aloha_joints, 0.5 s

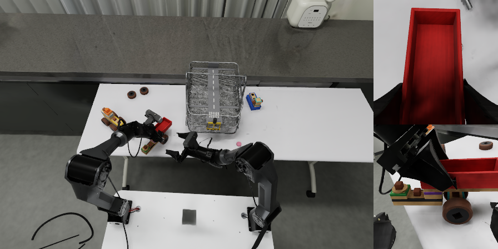R joints 43 114 -42 -29 -57 22, 283 83 95, 38 90 -21, 89 -42 -16, 99. L joints -12 91 -47 -30 24 45, 342 173 90, 44 -29 -85, -53 -85 1, 52. Camera -130 -2 938, 52 3 -85, 5 -100 -1
[-0.202, 1.591, -0.824, -0.526, 0.424, 0.777, 0.52, 0.750, 1.995, -0.735, -0.509, -0.998, 0.388, 0.99]

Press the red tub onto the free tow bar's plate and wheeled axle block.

[-0.205, 1.605, -0.831, -0.538, 0.403, 0.789, 0.38, 0.750, 1.995, -0.735, -0.509, -0.998, 0.388, 1.00]
